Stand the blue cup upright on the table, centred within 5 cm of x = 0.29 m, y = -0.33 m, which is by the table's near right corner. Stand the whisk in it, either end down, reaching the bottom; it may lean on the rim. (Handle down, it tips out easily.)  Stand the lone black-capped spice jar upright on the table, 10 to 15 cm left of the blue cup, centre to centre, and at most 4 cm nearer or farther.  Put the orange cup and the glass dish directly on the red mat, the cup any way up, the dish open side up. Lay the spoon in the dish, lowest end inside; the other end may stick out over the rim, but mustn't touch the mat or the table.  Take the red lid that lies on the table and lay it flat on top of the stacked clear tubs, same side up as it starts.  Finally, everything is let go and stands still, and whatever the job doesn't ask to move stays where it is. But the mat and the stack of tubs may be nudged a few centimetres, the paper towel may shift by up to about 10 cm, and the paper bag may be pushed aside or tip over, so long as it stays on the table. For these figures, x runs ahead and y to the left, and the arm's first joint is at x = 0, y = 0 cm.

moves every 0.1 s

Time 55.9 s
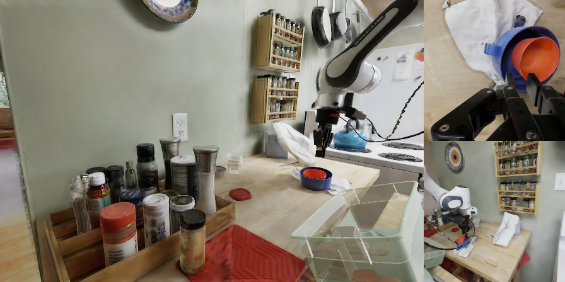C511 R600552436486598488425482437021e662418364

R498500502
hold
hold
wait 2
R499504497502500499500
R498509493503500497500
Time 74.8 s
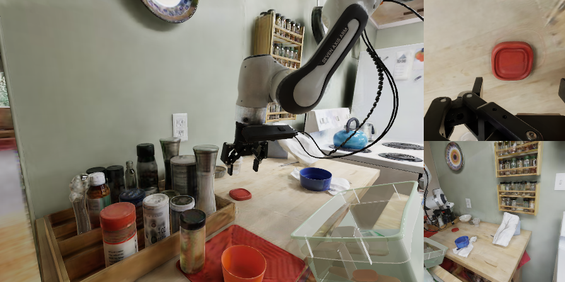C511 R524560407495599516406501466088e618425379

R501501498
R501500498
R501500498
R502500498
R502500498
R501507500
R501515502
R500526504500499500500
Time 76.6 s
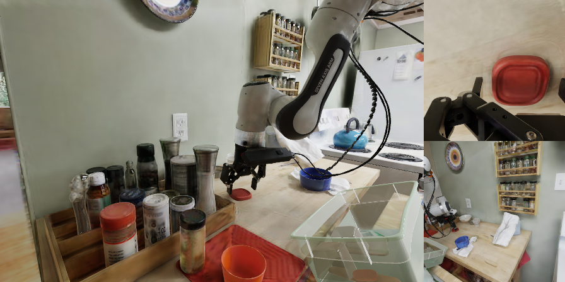C511 R524577409494599515407500463088e608432385

R496509506
R496506505
R497503504
R497501503
R497500503
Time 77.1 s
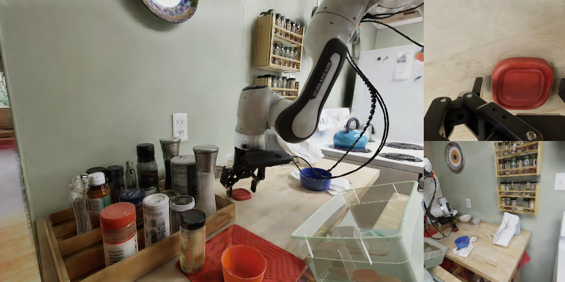C511 R523579410494599515407500463088e607433385

R497499503
R497499503
R497499503
R498499503
R498500503
R498500502
R498500502501500500460
R498500501501500500460
R498500501501500500460
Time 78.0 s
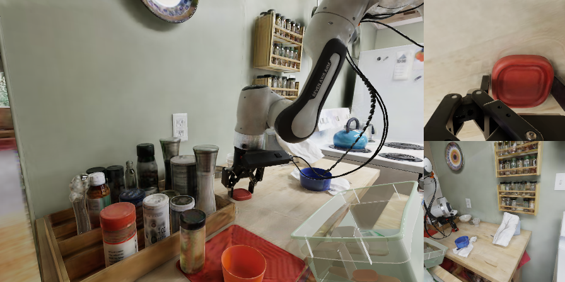C511 R523579410494599515407500463071e606433385

R498500501501500500460
R499500501501500500460
R499500501501500500460
R499500501501500500460
hold
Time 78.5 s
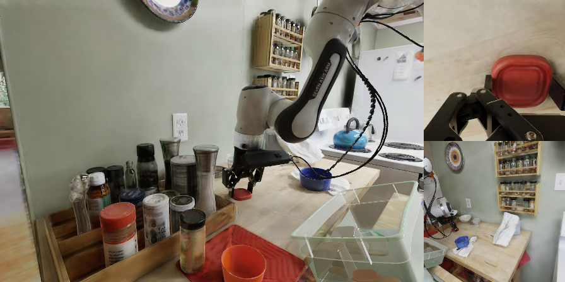C511 R523579411494599515407500463067e606433385

hold
hold
hold
hold
hold
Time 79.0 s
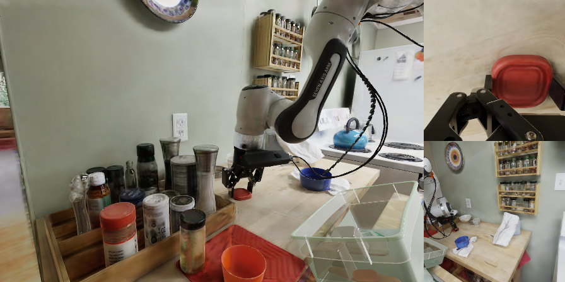C511 R523579411494598516407500463067e606433385

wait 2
R500493500
R500486500
R500473507500495500490
R502461514500490499490
R506451531499485499490
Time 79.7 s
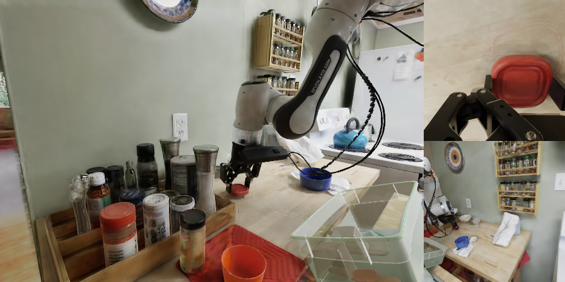C511 R521574413491598517409499458067e608432385

R509446545499483498490
R512447556499482498490
R512450560499481498490
R511458552498481498490
R509465544498482498490
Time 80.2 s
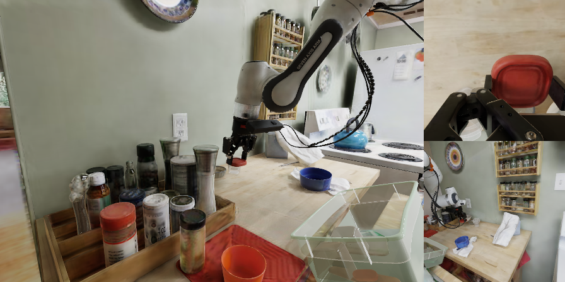C511 R522557436488598516420500441067e618428388

R507470537498483498490
R506479521497487498490
R505480521497487498490
R505480524497486498490
R505478530497484498490
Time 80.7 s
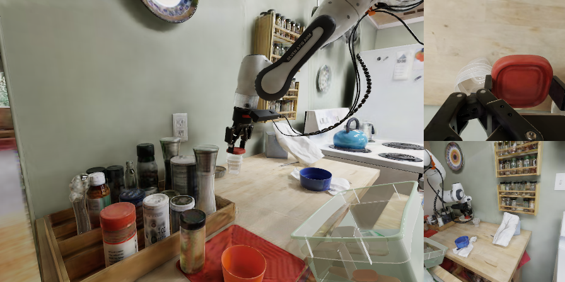C511 R524550449487598515430501429067e620427391

R505480537497482499490
R504484541497479499490
R502490533497481499490
R499504529496480499490
R497513522496479500490
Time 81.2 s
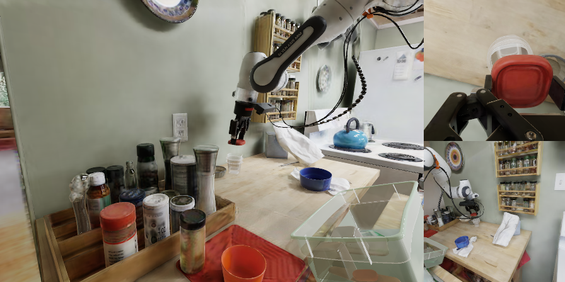C511 R526546464486598513447503415067e621429395

R496517517496481500490
R496519510496485500490
R495517503496489501490
R494515499497491502490
R494511497497493502490
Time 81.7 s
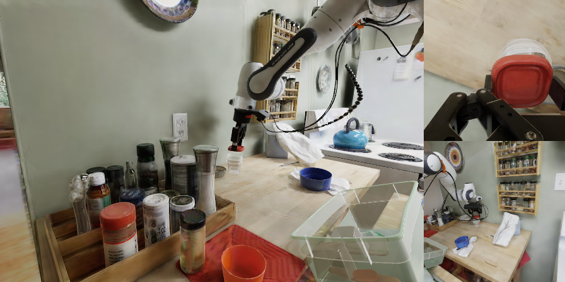C511 R526554468486599509459503409067e618433401

R495509497498494502490
R496504498498495502490
R496503498498496503490
R497503497498497502490
R497504496498497502490
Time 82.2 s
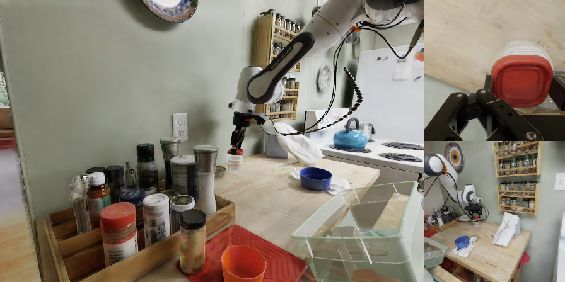C511 R526557468486599508462502408067e617434403

R498504495498497502490
R498502496498497502490
R498500497499497502490
R499498497499497502490
R499498498499498502490
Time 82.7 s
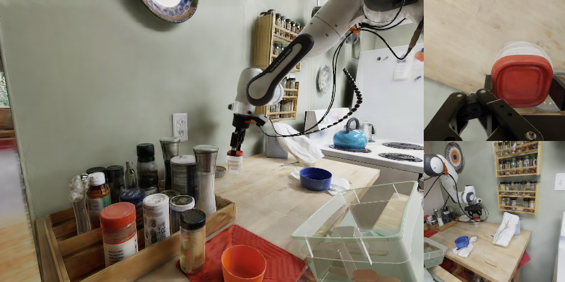C511 R525559468486599508462502408067e617435403

R499498497499497502490
R500498497499497502490
R500498497498497502490
R500498497498498502490
R500498497498498502490
R500498497498498502490
R500498497498498502490
R500498497498498502490
R500498497
R501499498
R501499498
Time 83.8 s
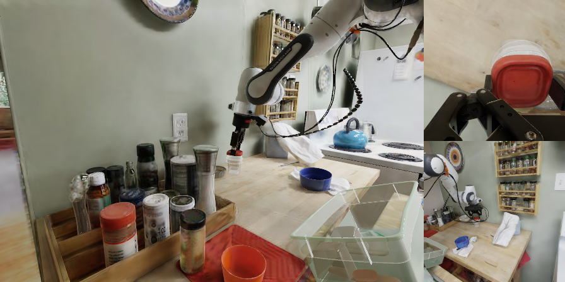C511 R525558467484598506463500407067e617435404

R501500498
R501500497
R501500498
R501500498
R502500498
R502500498
R502500498500500500519
R502500498500500500519
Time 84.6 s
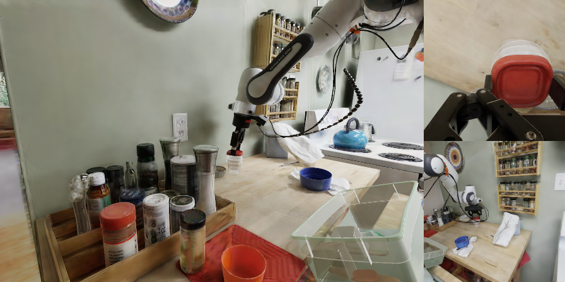C511 R525558467484598506464500407070e617435404

R501500498500500500519
R501500499500500500512
R501499499
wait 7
R502491499
R504484498
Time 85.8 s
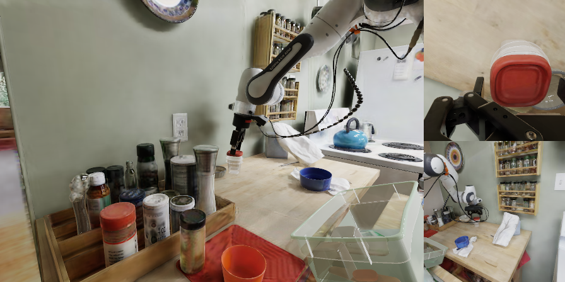C511 R524558467483598506464499407086e618434403

R505470496503497498500
R507460493505495496500
R502462483510491493500
R497467474515487490500
R489483465516487489460
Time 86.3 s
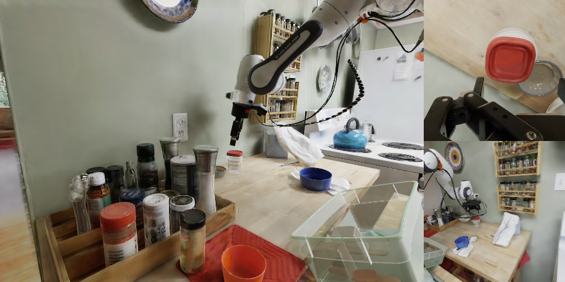C511 R522547463485598514475510404084e620430398

R483495461516488489460
R489501474512493491460
R488507479511495492460
R486510482511496493464
R488509489509498494475
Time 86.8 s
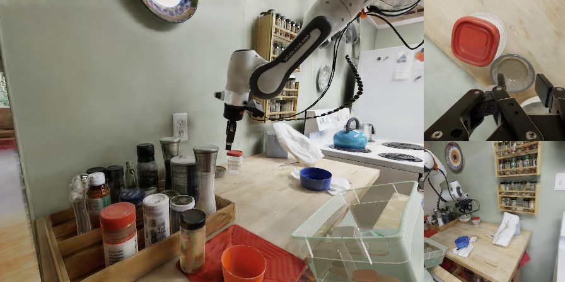C511 R515547450491596525489524403036e617429392

R484514485510497494485
R481515487510496494495
R480515489510496494500
R479515492510497495500
R481514497510498495500
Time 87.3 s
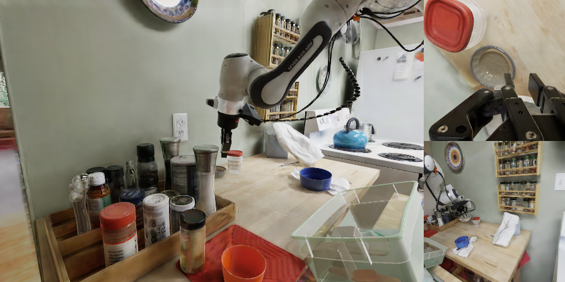C511 R510552441494595532499532405026e612431391

R483513502510498496500
R485511504509499496500
R487509506509499497500
R489505508507501498500
R490505509507501498500
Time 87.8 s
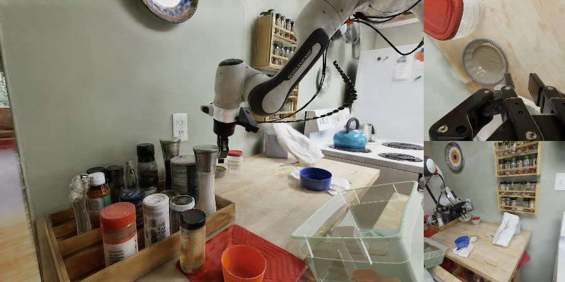C511 R507556438495593537505537407026e608434390

R491506510507501498500
R491507511508500498500
R491509510508500498500
R491506510507501498500
R491503510506502499500
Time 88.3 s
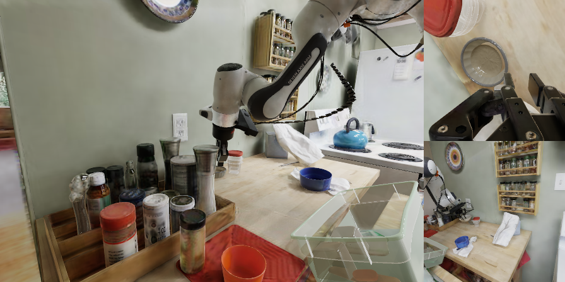C511 R507559438496592539509540409026e606435390

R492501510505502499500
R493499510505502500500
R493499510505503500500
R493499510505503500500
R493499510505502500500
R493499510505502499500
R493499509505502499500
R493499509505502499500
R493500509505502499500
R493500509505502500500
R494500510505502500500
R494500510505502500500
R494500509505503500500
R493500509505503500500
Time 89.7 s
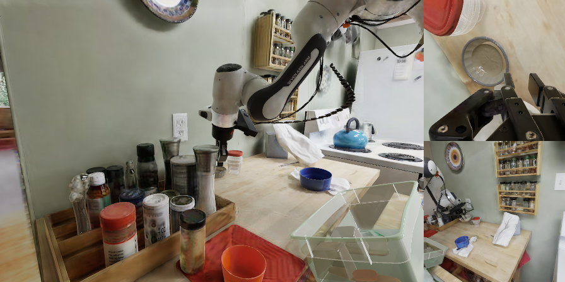C511 R507559439496592540509540409026e606436391

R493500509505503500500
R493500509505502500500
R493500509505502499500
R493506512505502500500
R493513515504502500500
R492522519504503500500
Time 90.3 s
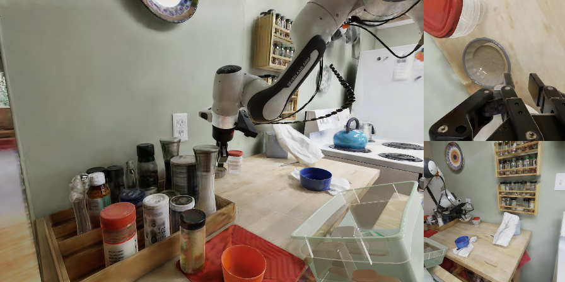C511 R507561439497591540509541409026e605436391

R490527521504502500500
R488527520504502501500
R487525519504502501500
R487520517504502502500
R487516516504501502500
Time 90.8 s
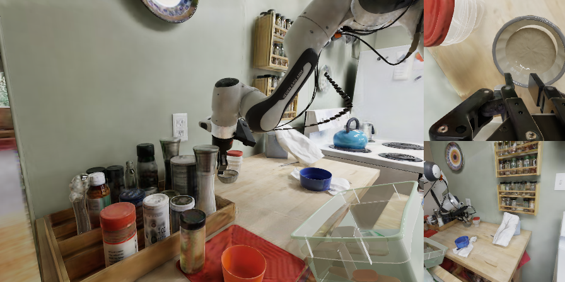C511 R507569443498592540509540409026e601441394

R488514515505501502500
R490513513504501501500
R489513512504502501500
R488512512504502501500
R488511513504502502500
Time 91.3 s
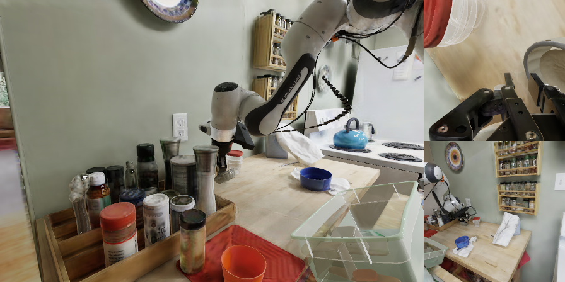C511 R507572445498591540508540409026e600442395

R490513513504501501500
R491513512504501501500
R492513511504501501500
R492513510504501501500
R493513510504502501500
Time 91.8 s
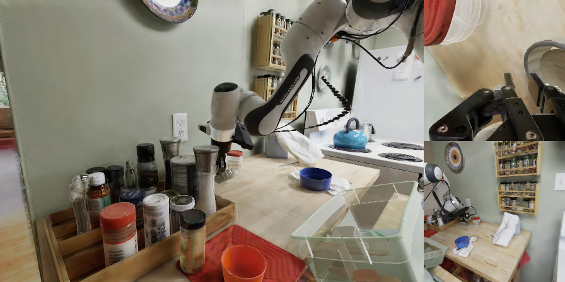C511 R506572446497591541509541409026e599443395

R493513509504502501500
R493513509504502501500
R493513509503502501500
R493513509503502501500
R493513509503501501500
R493513509503501501500
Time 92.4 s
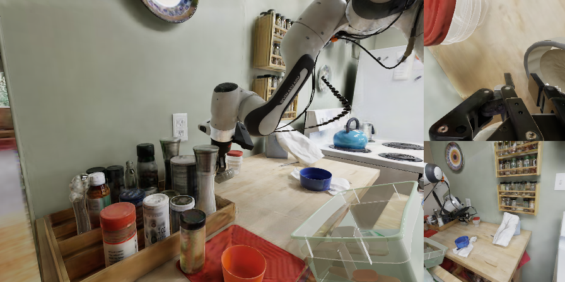C511 R506572446497591541508541409026e599443395

R493513509503501500474
R493513509503501500474
R493513509503501500477
R493511509503502501488
R493509509504502501500
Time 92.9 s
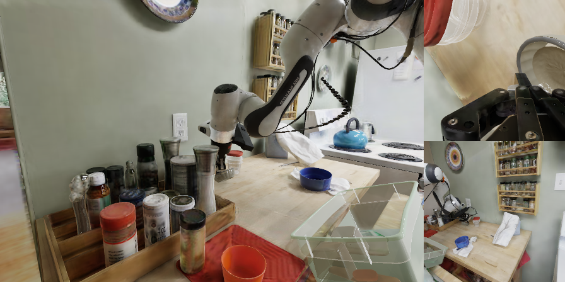C511 R506573446497591541508541409000e599443396

R493509509504502501500
R493509509504501501500
R493509509504501501500
R493509509504501501500
R493509509504501500500
R493509509503502500500
R493509509503502500500
R493509509503502500500
R494509509503502500500
R494509508503502500500
R495509507503501500500
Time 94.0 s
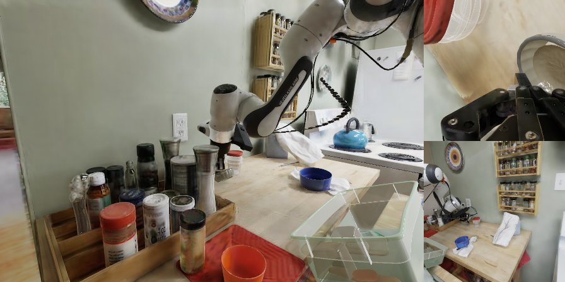C511 R505573447496591541508541409000e599444396

R496509506503501500500
R497509506503501500500
R497509506503501500500
R497509506503501500500
R497509506503501500500
R497509506503501500500
R498509505
R498509504
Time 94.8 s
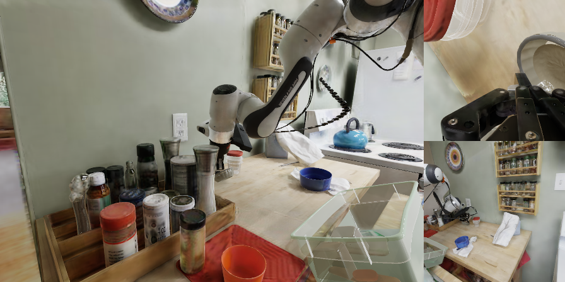C511 R505573447496590543508543410000e598444395

R499510504
R499509504
R499509504
R499504502
R499499499
R500494497
R500488494
R500482492
R501477490
R504469485501503499500
R507463479501505499500
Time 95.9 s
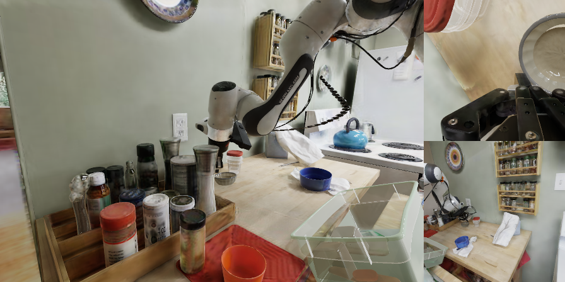C511 R503569445496590543508543410000e599443394

R513465468501506499526
R519469459501507499526
R524476454500507499523
R526481457500507499513
R525484464500506499500
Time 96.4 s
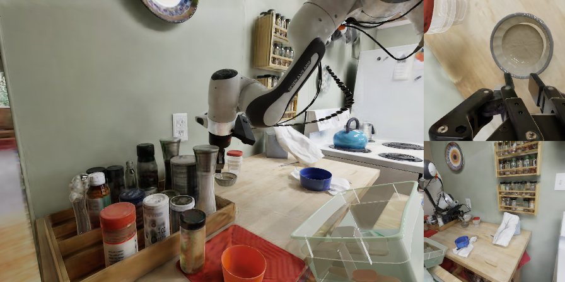C511 R505563431498590543503543410026e602437388

R523486471501506499500
R521487477501505499500
R518487480501504499500
R516487483500504499500
R515487486500504499500
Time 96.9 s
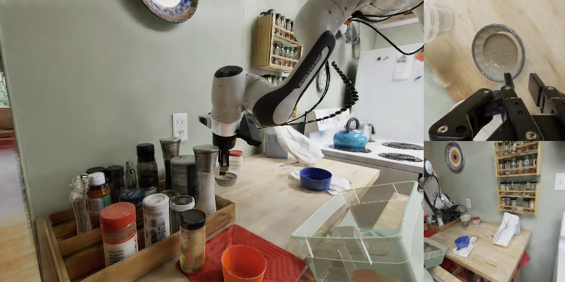C511 R509562424500590543500543410026e604435385

R514487487500503499500
R514488487501503500500
R514488487501503500500
R514488488501503499500
R512488491
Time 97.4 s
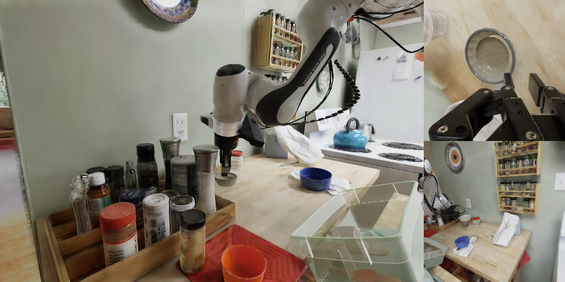C511 R510562421500590543499543410026e605434384

R511488493
R510488495
R510489495
R510489496
R510489496
R510489496
R510489496
R510489496
R509489496
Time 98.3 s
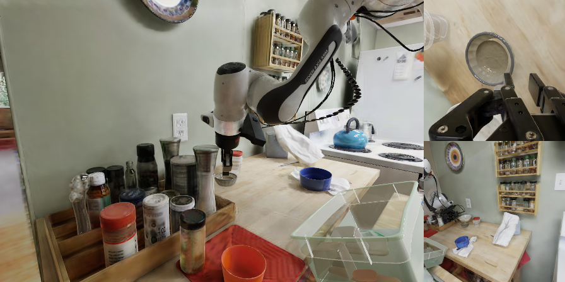C511 R511561420501590544498544410026e606433383

R506492496
R504496498
R502499499
hold
hold
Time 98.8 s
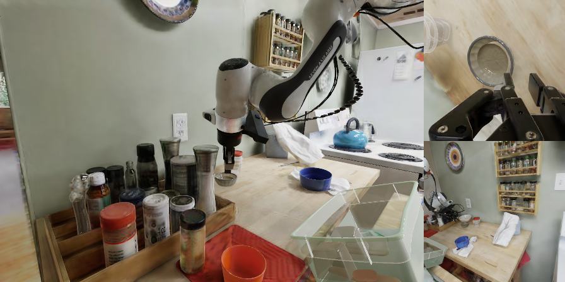C511 R513559419502590544498544410026e608432382

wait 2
R499507504
R499514507
R499524513
R497530517
R494531518
R491530517
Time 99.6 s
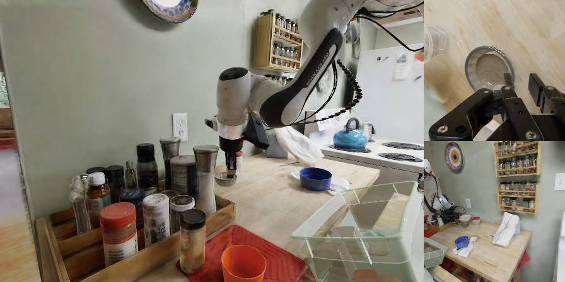C511 R515565422504590543497544410026e606434384

R489526516500498502500
R487522515501498503500
R486519514501498503500
R486516512501498503500
R486515511500498502500
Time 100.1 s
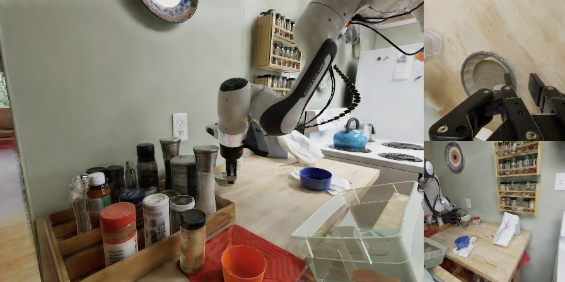C511 R516570424504590544496544410026e603436385

R487515511500498502500
R487515512500497502500
R487516512501497503500
R487513512501497503500
R488512510500498502500
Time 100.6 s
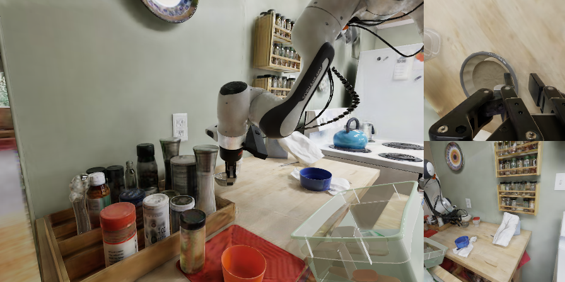C511 R515572426504590544497544410026e602437386

R488512508
R488511507
R489510507
R489510507
R489509507
R489509507
R489509507
R489509507
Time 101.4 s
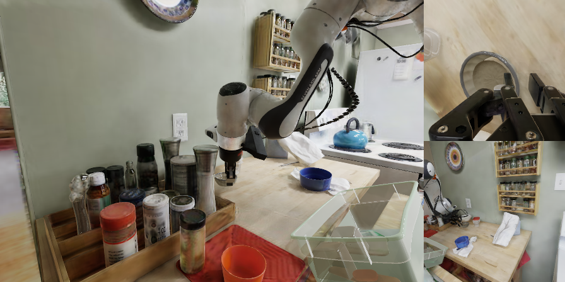C511 R515573426504590544497544410026e601438386

R489509507500498502474
R490508506500498502474
R493506505500498501477
R495504503500499501488
R496504502500499501490
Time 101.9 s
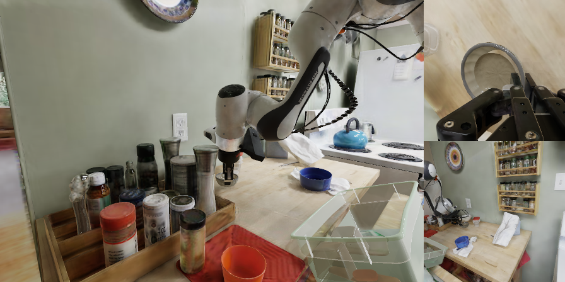C511 R513574427503590544497544410010e600439387

R496504502500499501490
R496504502500499501490
R496504502
R496504502
R497504501
R498503501
R499503500
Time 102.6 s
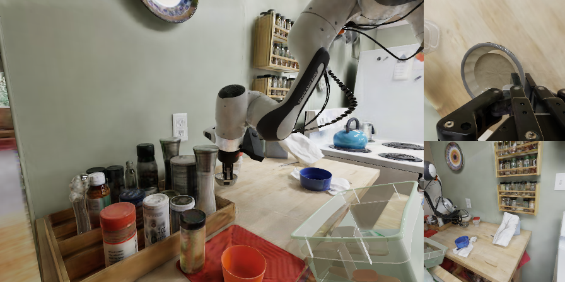C511 R513574428502590544497544410010e600439387

R499503500
R499503500
R499503500
R499503500
R500503500
R500503499
R500503499
R500503499
R500503499
R500503499
R500503499
R500503499
R500496499
R500489499
R502475494500497500490
R505462489500495500490
R512453476500493499490
R521448465500491499490
R531453456500491498490
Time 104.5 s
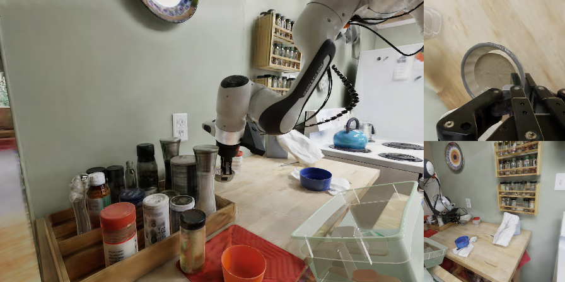C511 R510567422497590543501543410010e604435385

R538459453501492497490
R535469464501494497490
R535474465501495497490
R535477463501495497490
R530480471501496497490
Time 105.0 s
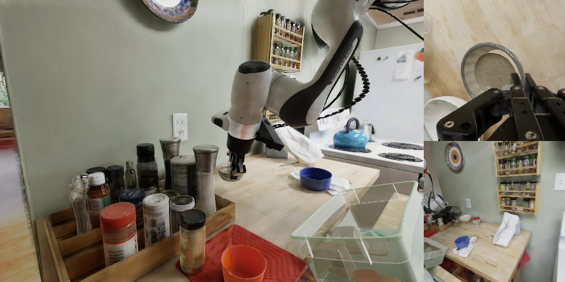C511 R517562408494590543509543410010e612429380

R529479466501496498490
R529478462501495499490
R526480469501496499490
R527479465502496499490
R527479462502495499490
